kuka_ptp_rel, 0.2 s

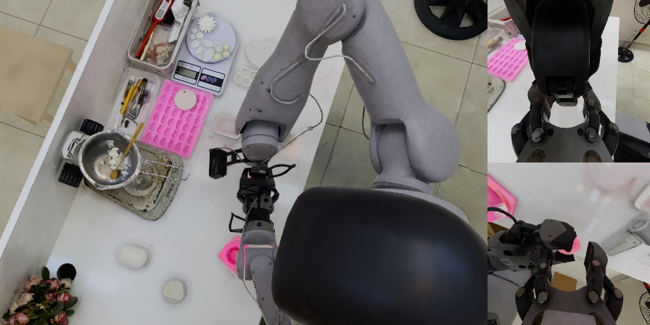R joints -137 57 110 -126 54 19 21, 252 -175 103, -8 20 -98, 33 -92 -21, 64. L joints 91 -85 -45 -100 95 -26 -16, 252 -174 95, 31 -89 -34, -94 -33 0, 51. Camera 228 9 1235, 6 -17 -98, -94 -33 0

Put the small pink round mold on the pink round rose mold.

R: PTP_REL {A1 6.66, A2 -2.32, A3 -3.57, A4 -0.99, A5 -2.09, A6 -2.07, A7 4.66}
R: GRIP(67.1)
L: GRIP(36.1)
